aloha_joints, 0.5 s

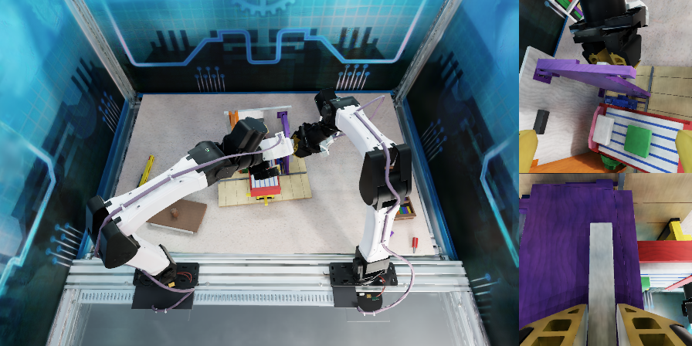R joints 14 115 98 -65 -41 101, 373 -98 148, -6 66 -75, -99 -10 -1, 16. L joints -51 87 82 -36 -8 34, 294 -21 270, 58 -49 -65, -82 -30 -49, 92. Camera -152 -7 942, 48 2 -88, 0 -100 -2
[-0.885, 1.517, 1.433, -0.633, -0.135, 0.588, 0.99, 0.241, 2.013, 1.708, -1.133, -0.714, 1.768, 0.17]

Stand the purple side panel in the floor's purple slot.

[-0.885, 1.517, 1.433, -0.633, -0.135, 0.588, 1.00, 0.241, 2.011, 1.720, -1.144, -0.751, 1.761, 0.00]
